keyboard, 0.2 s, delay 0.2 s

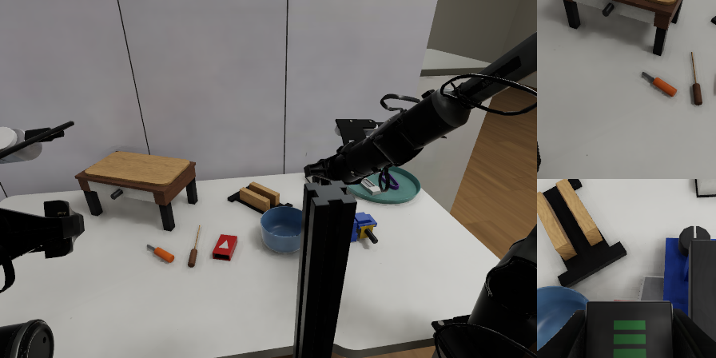R 124 345 596, -33 69 64, 93 14 33, 40. L -278 234 288, -8 54 84, 99 -6 13, 100. Camera 498, 0 50 87, 100 0 0

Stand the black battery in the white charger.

R> a1 w18 x40
